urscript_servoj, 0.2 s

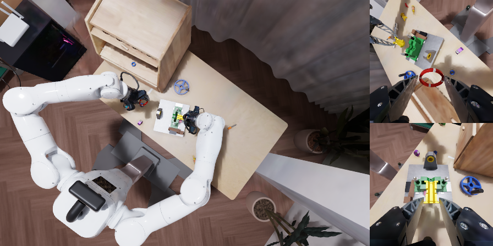R joints 6 -62 -32 -56 50 -10 71, 501 -106 141, -19 46 -87, 92 38 0, 35. L joints -23 -36 34 -101 -20 -7 -54, 438 142 198, 11 -37 -92, -71 61 -34, 56. Camera 429 -148 1280, 4 3 -100, 58 -81 0
servoj([0.1030, -1.0854, -0.5646, -0.9747, 0.8760, -0.1823, 1.2387]) # right
rq_move(152) # right
servoj([-0.3938, -0.6334, 0.5850, -1.7622, -0.3548, -0.1161, -0.9424]) # left
rq_move(89) # left

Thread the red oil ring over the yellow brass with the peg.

rq_move(255) # right
servoj([-0.3380, -0.6280, 0.5643, -1.7484, -0.4644, -0.0712, -0.8779]) # left
rq_move(207) # left
